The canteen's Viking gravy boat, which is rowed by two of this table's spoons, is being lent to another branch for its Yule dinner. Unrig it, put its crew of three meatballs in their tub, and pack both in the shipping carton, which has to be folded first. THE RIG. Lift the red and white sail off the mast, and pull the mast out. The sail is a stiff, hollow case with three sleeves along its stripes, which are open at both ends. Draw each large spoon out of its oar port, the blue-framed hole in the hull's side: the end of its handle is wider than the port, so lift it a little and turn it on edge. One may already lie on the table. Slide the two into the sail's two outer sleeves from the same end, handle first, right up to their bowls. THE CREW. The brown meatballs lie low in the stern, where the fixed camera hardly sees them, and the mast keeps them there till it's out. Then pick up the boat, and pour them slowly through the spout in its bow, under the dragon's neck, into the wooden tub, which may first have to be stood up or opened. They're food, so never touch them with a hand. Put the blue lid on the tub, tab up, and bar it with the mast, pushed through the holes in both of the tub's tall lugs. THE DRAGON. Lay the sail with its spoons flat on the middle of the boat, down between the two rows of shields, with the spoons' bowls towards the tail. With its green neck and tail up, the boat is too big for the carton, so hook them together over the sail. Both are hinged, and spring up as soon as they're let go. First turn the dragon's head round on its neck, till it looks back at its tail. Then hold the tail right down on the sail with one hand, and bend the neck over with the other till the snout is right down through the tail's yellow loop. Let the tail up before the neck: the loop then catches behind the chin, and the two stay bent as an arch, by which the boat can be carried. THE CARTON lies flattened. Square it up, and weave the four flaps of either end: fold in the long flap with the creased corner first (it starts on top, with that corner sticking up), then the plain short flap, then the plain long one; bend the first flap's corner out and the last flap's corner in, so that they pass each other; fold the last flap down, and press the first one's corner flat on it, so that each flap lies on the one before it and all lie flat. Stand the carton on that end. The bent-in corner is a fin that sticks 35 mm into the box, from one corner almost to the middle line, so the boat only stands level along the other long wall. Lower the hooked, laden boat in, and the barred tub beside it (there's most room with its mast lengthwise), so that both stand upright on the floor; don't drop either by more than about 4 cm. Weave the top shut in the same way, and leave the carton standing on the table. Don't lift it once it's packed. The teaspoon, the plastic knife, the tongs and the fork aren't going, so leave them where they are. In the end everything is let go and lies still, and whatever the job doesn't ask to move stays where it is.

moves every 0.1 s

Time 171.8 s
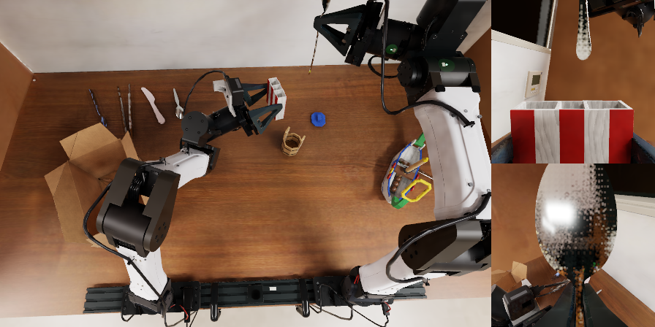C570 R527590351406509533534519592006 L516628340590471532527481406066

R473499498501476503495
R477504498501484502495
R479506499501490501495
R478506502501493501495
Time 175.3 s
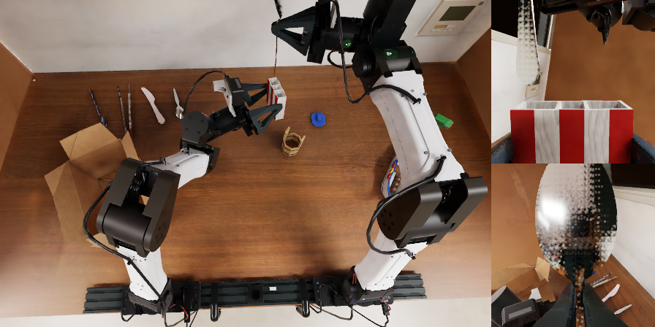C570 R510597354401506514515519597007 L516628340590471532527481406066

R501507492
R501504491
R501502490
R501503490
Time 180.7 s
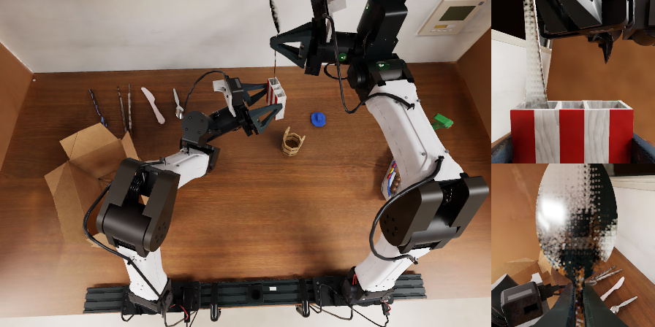C570 R509603352401506513514521597007 L516629340590471532527481406066

R497493490504501500500
R497493490503501500500
R497493490503501500500
R497492490504501500500
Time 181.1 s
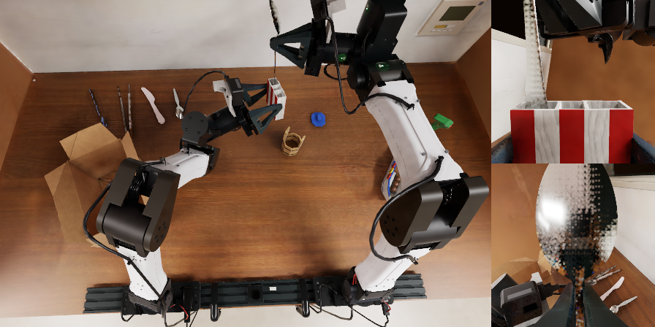C570 R509604352401506513514521597007 L516629340590471532527481406066

R497492490504501500500
R497492490503501500500
R497492491503501500500
R497492491503501500500
R497492491503501500500
R497492491503501500500
R497492491503501500500
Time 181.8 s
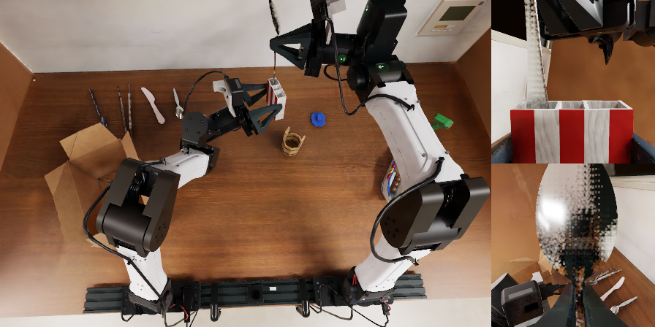C570 R509603351401506513514520597007 L516629340590471532527481406066

R498492492503501500500
R499494495
R500498498
hold
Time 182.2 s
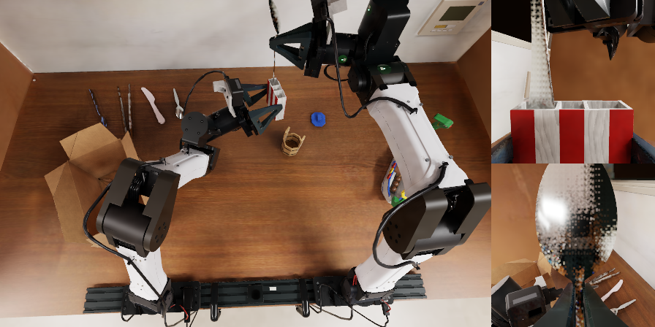C570 R509602350401506514515518597007 L516629340590471531527482405066

hold
hold
hold
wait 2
R500505498
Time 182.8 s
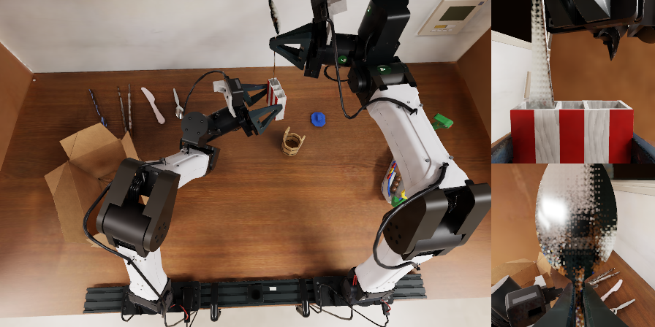C570 R509602350401506515515518597007 L516629340590471531527482405066

R501511498
R501517497
R501520497498500500500
R501520497
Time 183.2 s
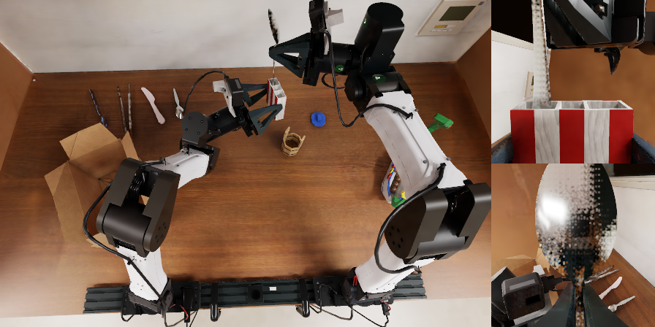C570 R509607349401506515516517597007 L516628340590470532527481406066

R501519497497499500500
R501519497
R501520497
R501523496497499499500 L500497501
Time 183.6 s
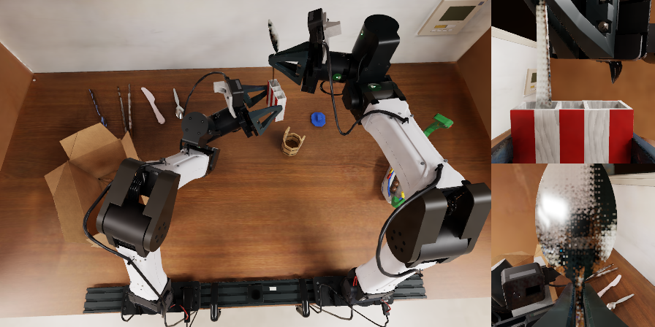C570 R509610347401506515516515598007 L516630340591472532527480406066

R501527498495499499500 L499496501
R500529498494499499500 L499495502
R500528500493498500500 L499494503502498498500
R500530501492498500500 L498492503502498498500
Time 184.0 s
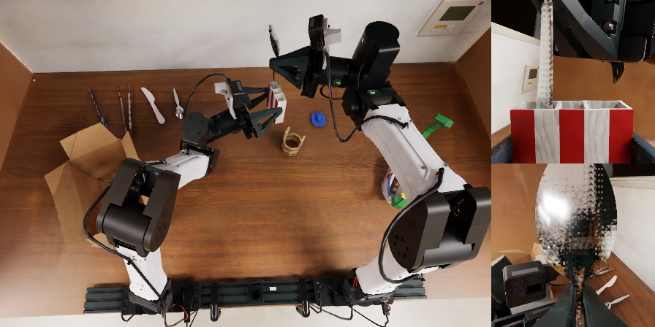C570 R510611346402505517517511598007 L516631339591473531526479406066

R499532501491497499500 L498491504502498498500
R499535501489498499500 L498491504502498498500
R499536501489497499500 L498490504503498498500
R499538501489497499500 L498489504503497497500
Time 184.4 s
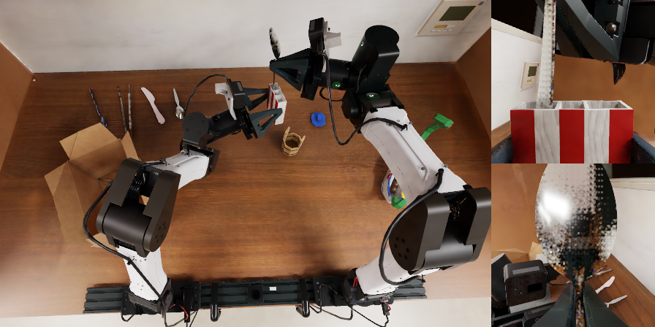C570 R510612346402505518518509598007 L517632339592474531525478406066

R499537501488497499500 L498488504504497497500
R498536501488497499500 L498487504504497497500
R499535502488497499500 L497486505504497497500
R498534502488496499500 L497485505504497497500
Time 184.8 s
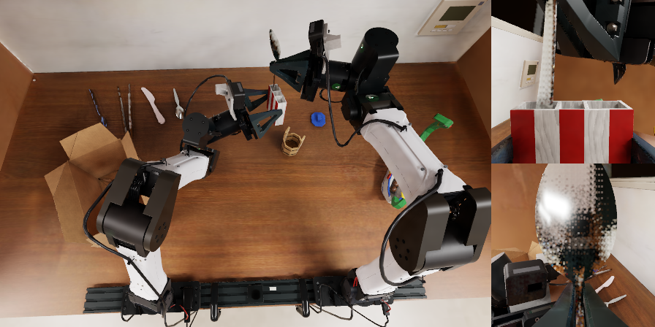C570 R510613346402504518518509598007 L517632339592474530525478406066

R498534502488496499500 L498485505505497497500
R498534502488496499500 L498485505505497497500
R498534502488496499500 L498485505504497497500
R498534502488496499500 L498485505504497497500
R498534502488496499500 L497485505505497497500
R498532502489496500500 L497485505505496497500
R498532502489496500500 L497485505505496497500
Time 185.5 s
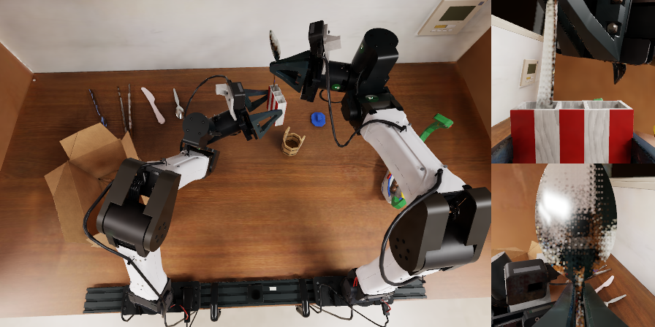C570 R510613345402504518518508598007 L517633339592475530525477406066

R498532502488496499500 L497484505505496496500
R498532502487497499500 L497483505505496496500
R498531503488496499500 L497483505505496496500
R498530503488496499500 L497483506505496496500
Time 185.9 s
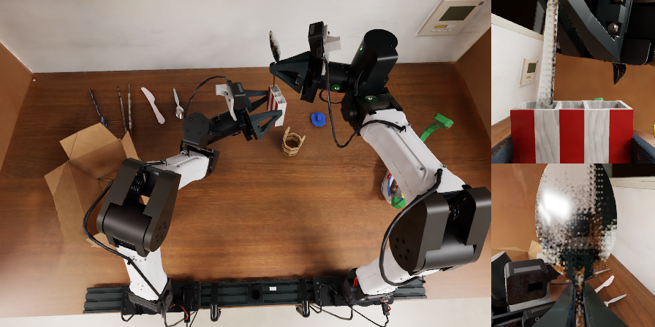C570 R510613345402504518518508598007 L517633339592475530525477406066

R498530503488497499500 L497483506505496496500
R498529503488497500500 L497482506506496496500
R498529503489496500500 L497482506506496496500
R498530503488496500500 L496482506506496496500
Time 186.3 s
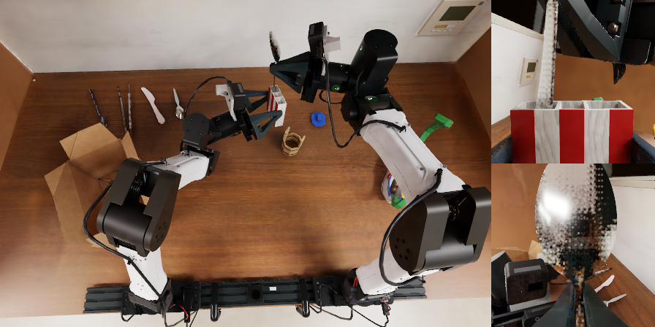C570 R510614345402505518518509598007 L517633339592475530525477406066

R498530502488496499500 L496482506506496496500
R498530502488496499500 L497482506506496496500
R498529503489496499500 L497482506506496496500
R498529503489496500500 L497482506506496496500
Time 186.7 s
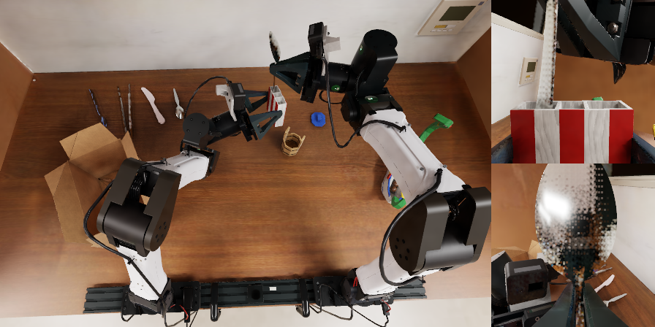C570 R510614345402505518518509598007 L517634339592475530525477406066

R498528503489496500500 L497481506506496496500
R498529503488496500500 L497481506506496496500
R498530503488497499500 L497482506505496497500
R500500500500500500500 L497482506505496496500
R500500500 L497482506505496496500
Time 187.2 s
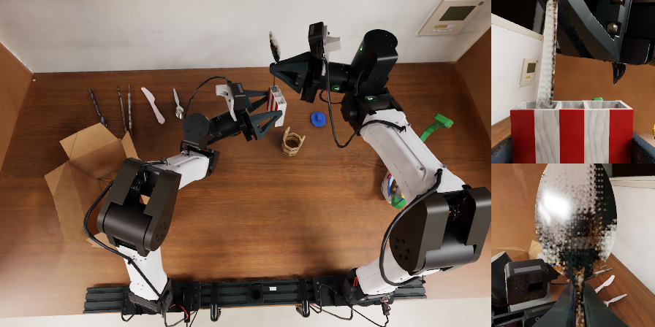C570 R510613345402504518518508598007 L517633338592475530525477406066

R500502500 L497482506505496497500
R500505501 L497484506504497497500
R500505502 L497485506504497497500
R500504501 L497485506504497497500
R500502500499500500500 L497485506504497497500
R500500500 L497485506504497498500
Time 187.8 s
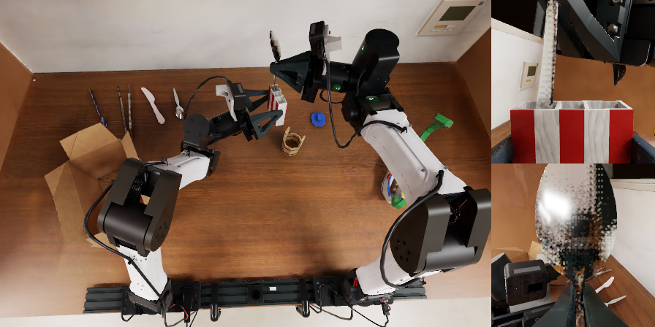C570 R510612345402504518518507598007 L517632338592474530525478406066

L497486506504497498500
L497486506504497498500
L497486506504497498500
L497486506504497498500
L497486506504497498500
L497487506503497498500
R500503500 L497488505503497498500
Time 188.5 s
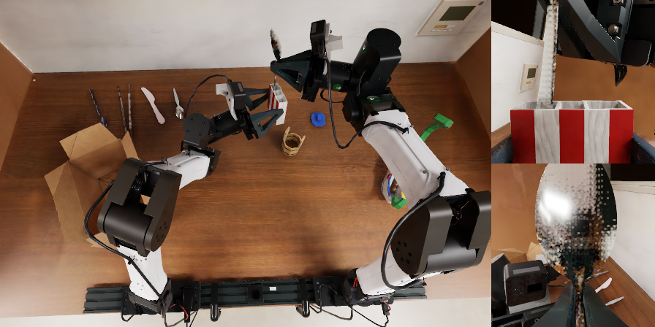C570 R510611345402504519519506598007 L517631339591473530525479405066

R500504500 L497490505502497498500
R499504500 L497490505502497498500
R499504500 L497490505502497498500
R499504500 L497490505502497498500
R499504500 L497490505502497498500
R499504500 L497491505502497498500
R499505500 L497492504502498498500
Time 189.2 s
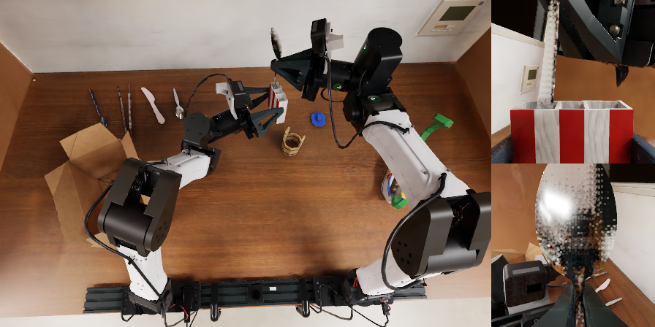C570 R510611345402504520520505598007 L517631339591472530525479405066

R499507500 L497493503502498499500
R499507500 L496494503
R499508500498498500500 L496495503
R499508500498498500500 L497495503
R499509500497498500500 L496495503
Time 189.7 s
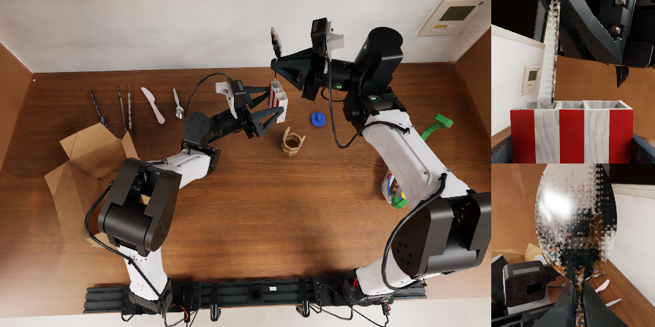C570 R510610345402503520520505598007 L517630339591472531526480405066

R499509500497498500500 L497495503
R499509500497498500500 L497495503
R499510500497498500500 L497496502
R499510500496498500500 L497496502
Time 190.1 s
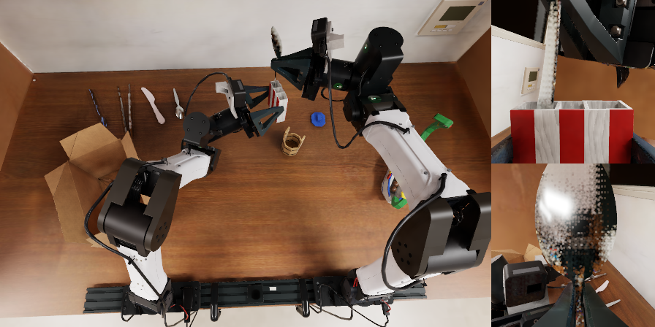C570 R510610345402503520520504598007 L517630339591472531526480406066

R499511500496498500500 L497496502
R499511500496498500500 L497496502
R499511500496498500500 L497496502
R499511500495498500500 L497497502
R499511500495498499500 L497497502
R499511500495498500500 L497497502
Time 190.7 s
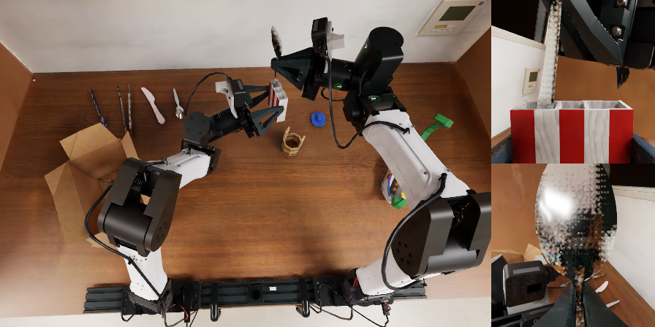C570 R510610345402503520520503598007 L517630339591472531526480406066

R499510500496498500500 L497497502
R499510500496498500500 L497497502
R499511500495498500500 L497497501
R499511500495498500500 L497497501
R499511500495498500500 L497497501
R499511499495498500500 L497497501
R499505503493497500500 L497497501
R499500506490497499500 L497497501
